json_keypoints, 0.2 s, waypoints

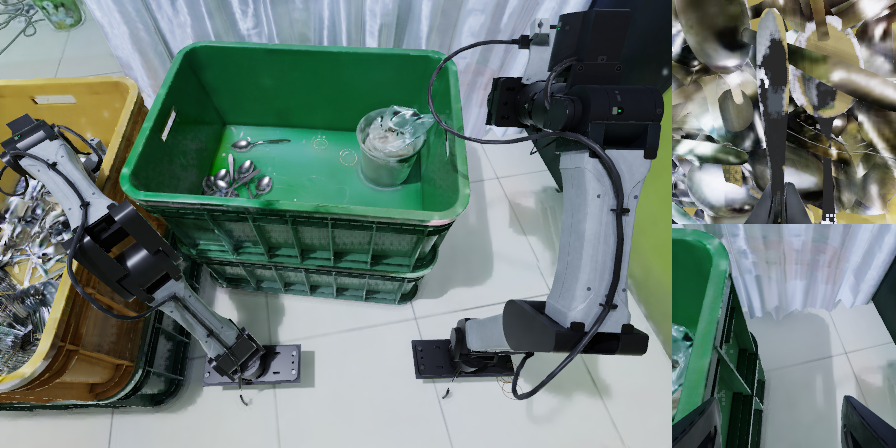R 330 -253 522, 78 -6 -62, -8 -100 0, 59. L 310 530 285, 17 16 -97, -18 -96 -20, 4. Camera -120 33 941, 48 0 -87, -3 -100 -2
{"right": {"points": [236.5, -245.9, 596.2, 333.2, -214.1, 521.5, 327.1, -292.7, 521.7]}, "left": {"points": [289.1, 509.9, 401.5, 307.5, 517.9, 282.6, 312.0, 541.4, 287.4]}}

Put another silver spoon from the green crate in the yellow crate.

{"right": {"points": [236.4, -245.9, 596.3, 333.3, -213.5, 521.7, 327.0, -293.2, 521.9]}, "left": {"points": [289.2, 510.1, 401.6, 308.2, 520.4, 283.1, 311.8, 539.7, 287.1]}}
